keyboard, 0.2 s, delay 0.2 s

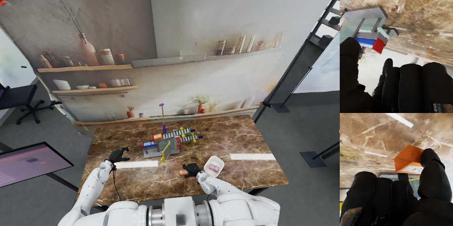R 98 1183 427, -71 71 -6, 6 -2 -100, 38, tips 1 -115 211, 11 -169 196, -24 -127 100, -12 -129 91, 9 -120 82. L -354 1092 525, 79 58 20, -25 0 97, 55, tips -41 110 206, -25 174 201, -28 125 101, -16 122 93, 2 118 86. Camera 1237, -2 75 66, 100 2 0

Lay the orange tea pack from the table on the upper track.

R> d2 r44 w26 i1 q1 l2 x38 L> z2
